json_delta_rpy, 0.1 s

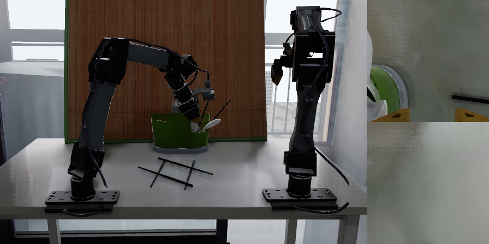R 272 -354 296, 44 2 -90, 0 -100 -2, 93. L 309 -35 164, 11 -50 -86, -99 6 -15, 27. Camera -950 37 483, 97 -1 -26, -2 -100 0

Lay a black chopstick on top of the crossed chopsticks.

{"left": {"position": {"x": 12.2, "y": 2.1, "z": 7.1}, "rotation": {"roll": -3.6, "pitch": 0.6, "yaw": 1.9}, "grip": 0.30}}
